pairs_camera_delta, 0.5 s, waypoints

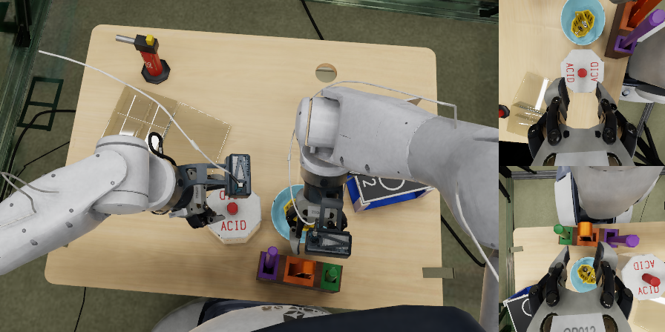R 111 145 883, -6 86 50, -99 -11 7, 45. L -54 67 899, 52 22 82, 5 95 -29, 50. Camera 1030, 0 -29 -96

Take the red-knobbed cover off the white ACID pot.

R: position x=+1 y=-1 z=-1 rotation rx=+0.1 ry=+0.0 rz=+0.2 grip=+1 | L: position x=+12 y=+6 z=+20 grip=-1
